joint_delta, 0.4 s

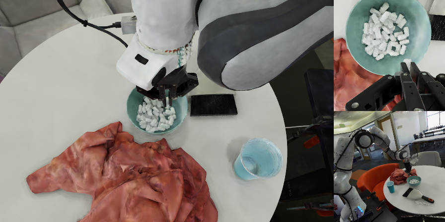R joints -31 32 23 -110 -19 138 -98, 616 -95 147, -1 0 -100, -99 -17 1, 9. Camera 599 162 606, 3 -45 -89, -100 -7 0

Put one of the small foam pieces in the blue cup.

R497370512318553571621491
